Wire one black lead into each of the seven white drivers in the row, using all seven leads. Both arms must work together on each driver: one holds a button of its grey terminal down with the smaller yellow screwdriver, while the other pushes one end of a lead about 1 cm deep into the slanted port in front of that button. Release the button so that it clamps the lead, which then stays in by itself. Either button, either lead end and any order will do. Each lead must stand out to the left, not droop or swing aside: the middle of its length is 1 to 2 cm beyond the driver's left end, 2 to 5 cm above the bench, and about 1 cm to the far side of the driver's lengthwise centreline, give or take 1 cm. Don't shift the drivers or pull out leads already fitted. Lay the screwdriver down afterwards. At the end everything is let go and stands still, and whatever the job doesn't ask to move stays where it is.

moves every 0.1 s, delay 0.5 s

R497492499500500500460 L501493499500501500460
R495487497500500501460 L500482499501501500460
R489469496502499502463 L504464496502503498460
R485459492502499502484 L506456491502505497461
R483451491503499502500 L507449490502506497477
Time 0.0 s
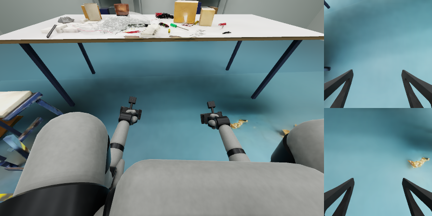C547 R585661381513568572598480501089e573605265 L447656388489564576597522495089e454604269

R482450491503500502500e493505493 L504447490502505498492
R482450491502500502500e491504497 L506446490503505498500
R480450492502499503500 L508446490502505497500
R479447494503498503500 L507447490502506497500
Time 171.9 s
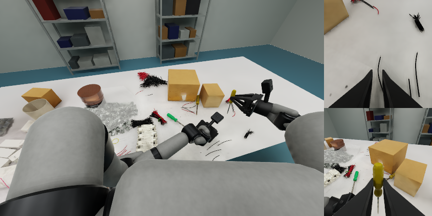C547 R583587350435517574576508565017e620520252 L573639338567559544555500416017e470602273

R523497497501503499490 Le504506491
R519497498501502498490 L501502499
R514497498
R511497499501501499490
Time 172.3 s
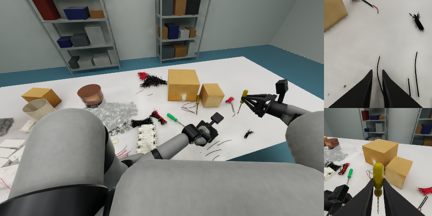C547 R594585348439518577579505561017e619516251 L574639338567559544555500416017e471603272

R510498499
R508498499502501499490
R509498499 L499502500
R508499499 L499502500e503505493
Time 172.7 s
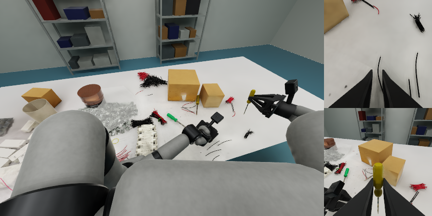C547 R601584347442518580581503558017e619515250 L574639338567559545555500417017e472603270

R508499498501501500490 Le503505493
R505499499
R503500499
hold
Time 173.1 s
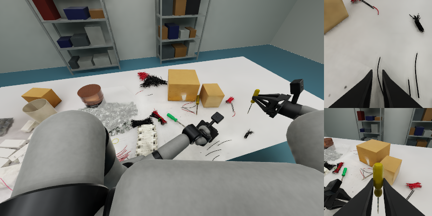C547 R605583347443518581582502557017e618514250 L574638338567559544555500417017e472604270

hold
hold
hold
hold
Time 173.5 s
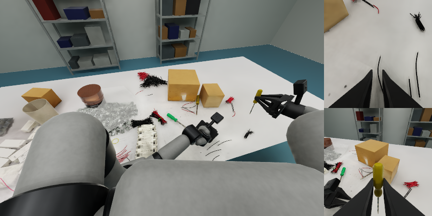C547 R607583346445517581583501556017e618514250 L574639338567559544555500417017e473604268

hold
hold
hold
L502505501
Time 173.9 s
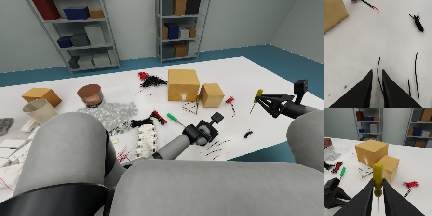C547 R607583346444517581583501556017e618514250 L574638338567559544555500417017e473604268

L504507502
L504509501
L503510501
L502510501
L501508501
L501507501
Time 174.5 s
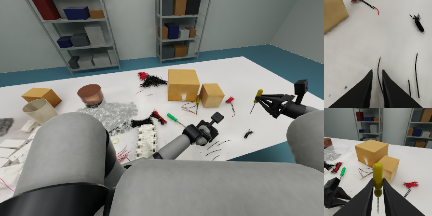C547 R607583346444517581583501556017e618514250 L574639338567559545555500417017e474604268

L501507501
L501507500
L500507500
L500506499
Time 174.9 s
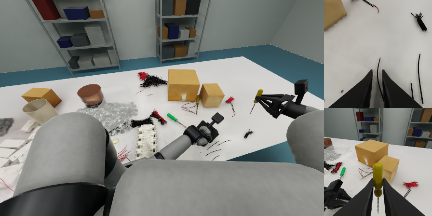C547 R607583346444517581583501556017e618514250 L575641339567559545555500417017e475604269

L500505500
L500505499
L500505499
L499505499
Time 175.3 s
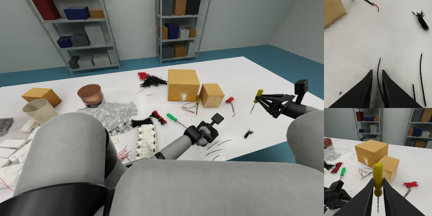C547 R607583346444517581583501556017e618514250 L576642339567559545555500417017e475604269

L499505499
L499504499
L499504499
L500503499
L500503500
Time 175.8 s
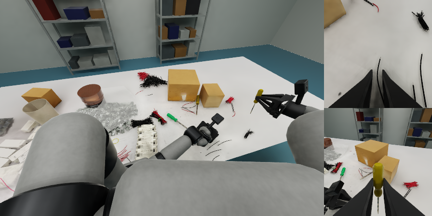C547 R607583346444517581583501556017e618514250 L576642339567559545555500417017e476604269

L500502500
hold
hold
hold
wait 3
